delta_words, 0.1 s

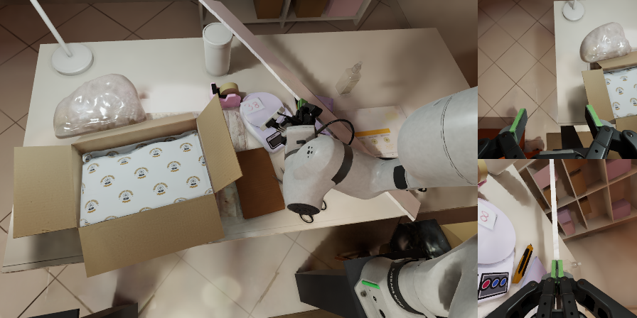R 237 634 446, 16 24 96, 41 -90 16, 5. L -587 397 152, -8 87 48, 99 0 17, 91. Camera 809, 7 92 39, 100 -8 0

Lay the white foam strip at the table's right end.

R right 4 up 61 near 5 cw 1 close 5
